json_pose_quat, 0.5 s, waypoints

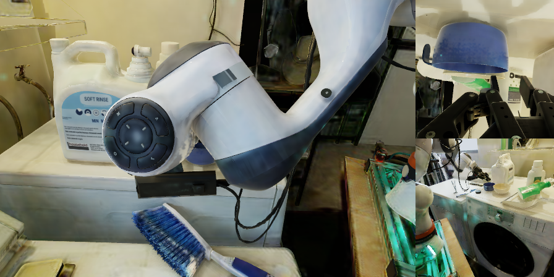R 586 290 74, 34 -81 -47, 90 42 -7, 31. Camera 336 723 339, 34 -81 -47, -91 -41 5
{"arm": {"position": [0.586, 0.290, 0.074], "rotation": [0.416, 0.445, 0.733, -0.301], "gripper": 0.031}}

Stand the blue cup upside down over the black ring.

{"arm": {"position": [0.604, 0.252, 0.054], "rotation": [0.417, 0.444, 0.733, -0.303], "gripper": 0.030}}
